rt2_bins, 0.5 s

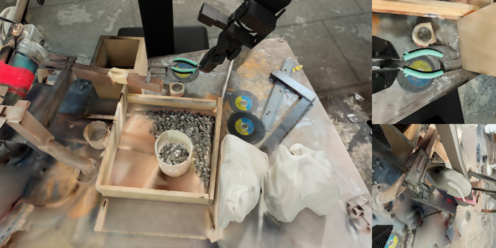R 274 -329 243, 79 23 -56, 28 -96 2, 108. L 309 183 70, -10 -49 -87, -98 20 0, 18. Camera 861 120 747, -45 1 -89, 1 100 0

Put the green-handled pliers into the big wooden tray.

0 128 128 128 128 128 128 0 152 120 144 129 128 134 255
